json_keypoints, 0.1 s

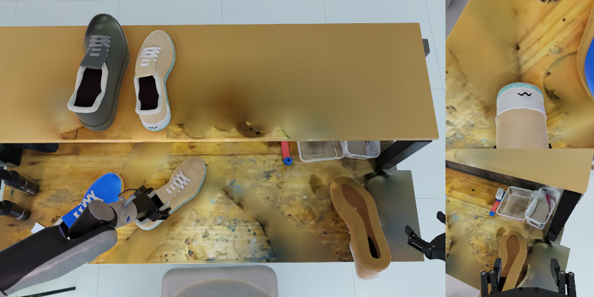R 249 -433 274, 75 30 -58, 37 -93 0, 69. L 343 159 74, 33 -37 -87, 73 68 -1, 65. Camera 151 -7 1118, 31 -1 -95, -1 -100 0
{"right": {"points": [158.3, -469.1, 344.4, 232.3, -391.4, 274.5, 265.2, -474.6, 274.2]}, "left": {"points": [303.6, 203.7, 178.5, 374.1, 188.3, 73.6, 311.7, 130.7, 74.5]}}

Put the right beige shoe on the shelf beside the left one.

{"left": {"points": [307.9, 201.7, 195.8, 364.6, 172.5, 91.8, 332.3, 142.6, 91.9]}}
